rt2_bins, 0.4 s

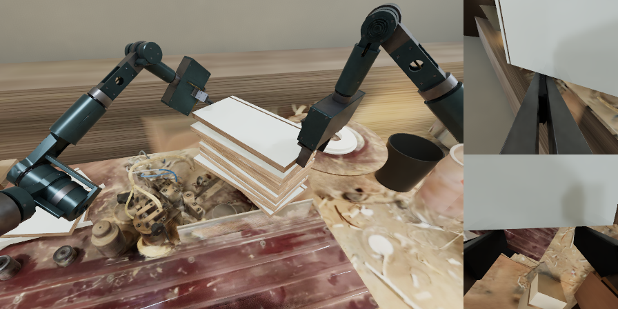R 529 -198 338, 11 10 -99, 69 -72 0, 80. L 802 78 335, 46 -56 -69, -48 49 -72, 0. Base. Camera 105 -1 684, 77 0 -64, 1 -100 0

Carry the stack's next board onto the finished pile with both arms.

0 127 127 127 128 128 128 0 129 129 128 130 127 131 255 127 132 130
